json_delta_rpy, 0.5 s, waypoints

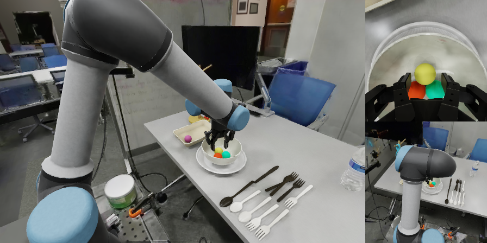R 570 158 64, 1 -1 -100, 94 -35 1, 50. Camera 94 -324 575, 45 75 -49, 84 -54 -5

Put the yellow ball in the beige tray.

{"arm": {"position": {"x": -1.7, "y": 1.0, "z": -20.5}, "rotation": {"roll": 0.2, "pitch": 0.4, "yaw": 0.0}, "grip": 0.42}}
